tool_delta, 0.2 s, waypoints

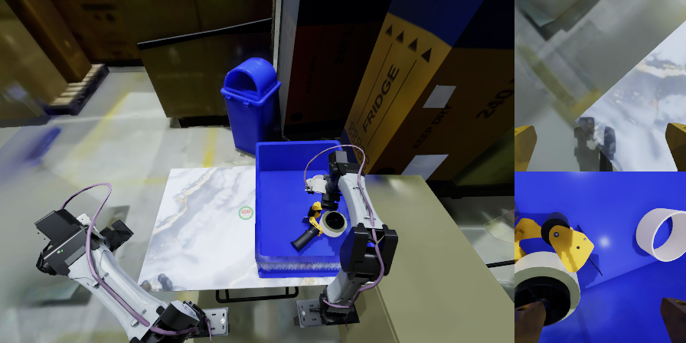R 284 723 452, 6 96 26, 20 -27 94, 86. L -456 604 204, -40 86 32, 62 0 78, 94. Camera 889, -1 78 63, 100 1 0

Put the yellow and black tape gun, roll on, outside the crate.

R477465500512493493501
